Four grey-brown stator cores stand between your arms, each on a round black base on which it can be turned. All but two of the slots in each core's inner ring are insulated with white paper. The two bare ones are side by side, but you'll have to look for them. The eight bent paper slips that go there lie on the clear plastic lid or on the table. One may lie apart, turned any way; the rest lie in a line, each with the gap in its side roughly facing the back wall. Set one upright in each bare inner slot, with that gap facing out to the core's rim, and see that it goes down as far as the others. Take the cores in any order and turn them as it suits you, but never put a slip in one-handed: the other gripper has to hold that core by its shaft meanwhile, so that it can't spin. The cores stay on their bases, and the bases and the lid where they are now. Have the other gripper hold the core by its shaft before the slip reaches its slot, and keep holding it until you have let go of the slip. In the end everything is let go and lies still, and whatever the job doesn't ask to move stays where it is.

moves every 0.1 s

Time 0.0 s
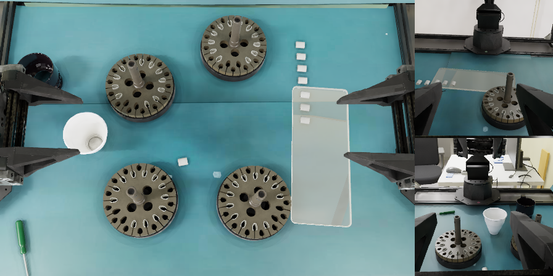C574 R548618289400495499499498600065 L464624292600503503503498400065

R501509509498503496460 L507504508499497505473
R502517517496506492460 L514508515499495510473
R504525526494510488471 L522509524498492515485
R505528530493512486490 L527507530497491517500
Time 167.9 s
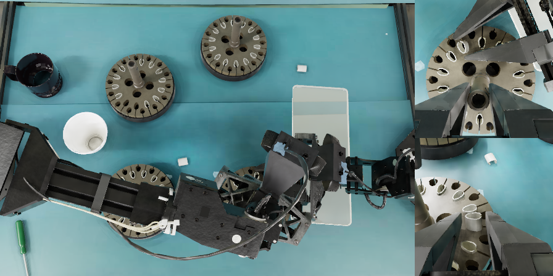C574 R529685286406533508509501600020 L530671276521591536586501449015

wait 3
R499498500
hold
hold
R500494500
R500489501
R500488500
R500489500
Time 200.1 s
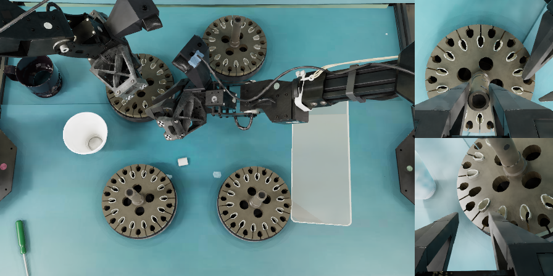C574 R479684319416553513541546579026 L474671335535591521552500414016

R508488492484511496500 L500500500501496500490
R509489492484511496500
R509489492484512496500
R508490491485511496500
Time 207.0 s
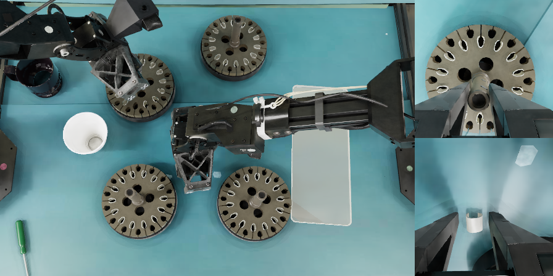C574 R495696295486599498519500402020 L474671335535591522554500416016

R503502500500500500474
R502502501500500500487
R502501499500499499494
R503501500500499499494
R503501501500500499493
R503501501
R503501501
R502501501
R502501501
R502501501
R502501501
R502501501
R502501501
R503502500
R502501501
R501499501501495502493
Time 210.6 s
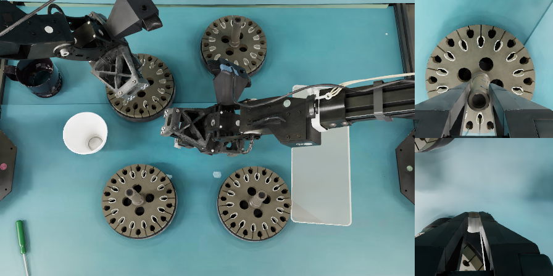C574 R492685303443582509581557492008 L474671335535591522554500416016

R489479514515485510493
R489480514515485510493
R489480514516485510493
R489480515516486511493
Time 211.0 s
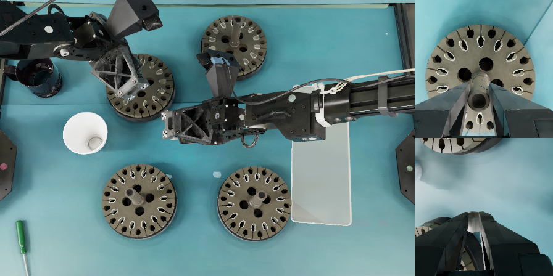C574 R490683306435575510576562519008 L474671335535591522554500416016

R488479515516486511493
R488480515517486510493
R488480515517486510493
R488481514517486510493
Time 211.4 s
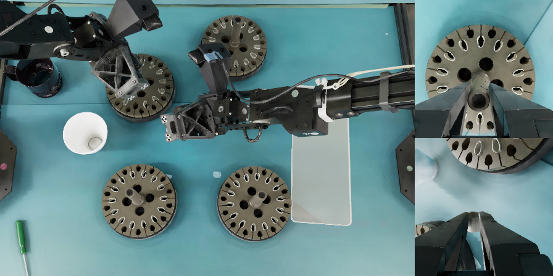C574 R487680310427568512565561545008 L474671335535591522554500416016

R487481514517486510493
R488483513518486509493
R488486514519486508493
R488488513519487508493
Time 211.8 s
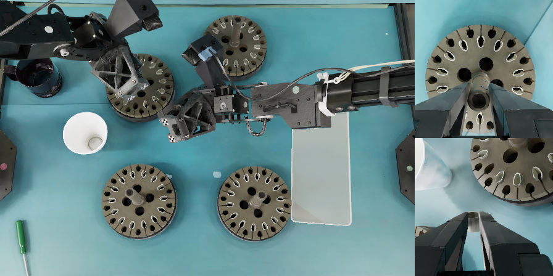C574 R484676313420559512550553569008 L474671335535591522554500416016

R487491512518488508493
R487493512518489508493
R487493512518489508493
R486493511518490508493
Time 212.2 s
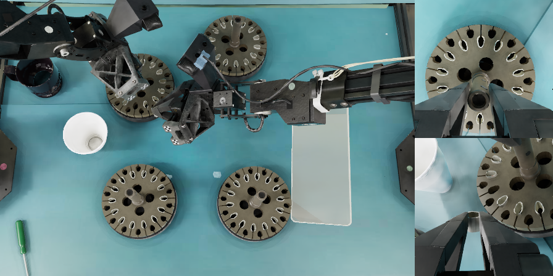C574 R481676316415552511534537586008 L474671335535591522554500416016

R484491512519490508493
R483491511519490509493
R481489512519490510493
R481490512519490510493
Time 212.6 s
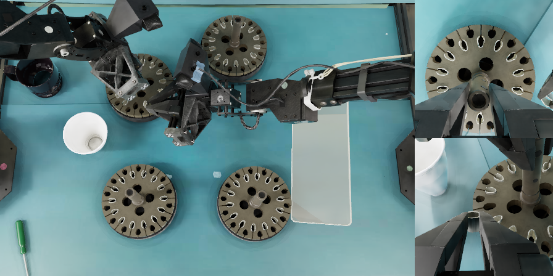C574 R478677318411544510519517597008 L474671335535591522554500416016

R481490511519490510493
R478491511514493509493
R477492510509496508493
R479492509506499507493
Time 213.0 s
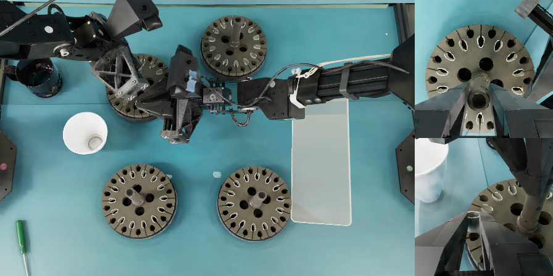C574 R473679319408538508510502599008 L474671335535591522554500416016

R485493508503500506493
R490495506501500505493
R492496505500500505493
R492495506500501505493
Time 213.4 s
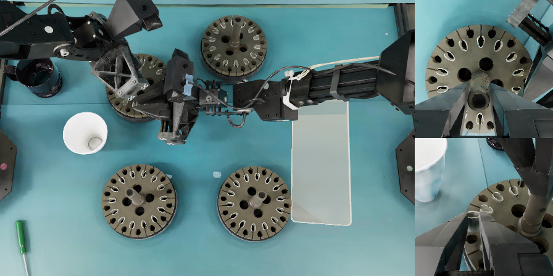C574 R471681319408537508509501600008 L474671335535591522554500416016

R493495506501501504493
R492494505501501505493
R493491506500501505493
R493489505500500505493
